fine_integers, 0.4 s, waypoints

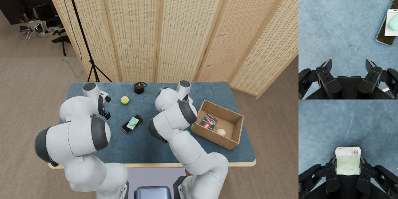R 554 -194 21, 0 0 -100, -77 64 0, 47. L 419 352 145, -1 0 -100, -46 -89 0, 78. Camera -136 39 1189, 56 -1 -83, 1 -100 2
55412,-19408,2077,13289,-28426,27,4680,41898,35208,14479,30501,-7471,-107,7758

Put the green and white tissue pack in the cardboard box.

55233,-19468,4696,13290,-28424,27,681,41903,35208,14489,30499,-7473,-110,7767
